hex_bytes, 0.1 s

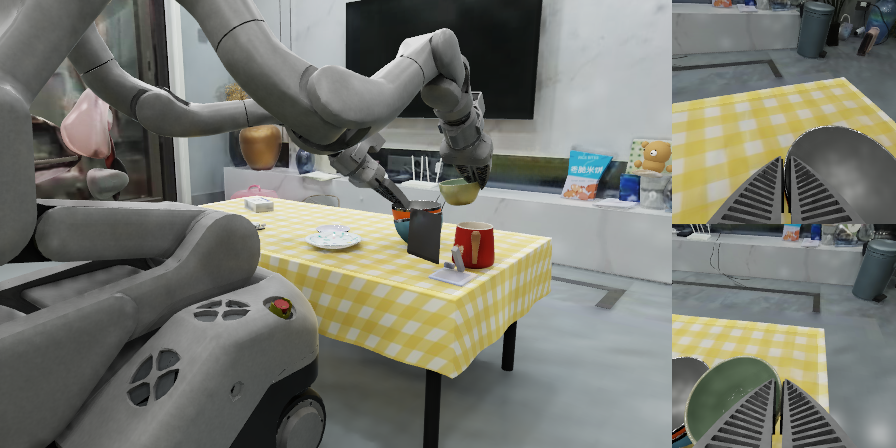R 321 166 1178, 39 64 67, 86 1 -51, 6. L 174 243 1342, 71 62 34, 50 -10 -86, 6. Camera 338, 0 22 98, 100 0 0

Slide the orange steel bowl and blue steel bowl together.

800800800800800800FFF8027FD805800800800FFF
